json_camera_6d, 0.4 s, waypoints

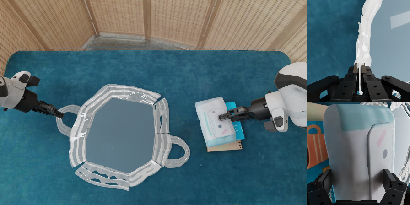R 274 62 762, -74 31 59, -66 -19 -73, 65. L -369 46 772, 52 41 75, 82 -1 -57, 2. Camera 856, 2 -35 -94
{"right": {"position": [0.274, 0.062, 0.762], "rotation": [0.113, 0.934, -0.339, -0.659, -0.185, -0.729], "gripper": 0.065}, "left": {"position": [-0.369, 0.046, 0.772], "rotation": [0.226, -0.912, 0.343, 0.825, -0.009, -0.566], "gripper": 0.002}}

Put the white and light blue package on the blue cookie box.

{"right": {"position": [0.322, 0.053, 0.775], "rotation": [0.015, 0.938, -0.345, -0.645, -0.254, -0.720], "gripper": 0.027}, "left": {"position": [-0.368, 0.046, 0.772], "rotation": [0.228, -0.912, 0.341, 0.827, -0.003, -0.563], "gripper": 0.000}}
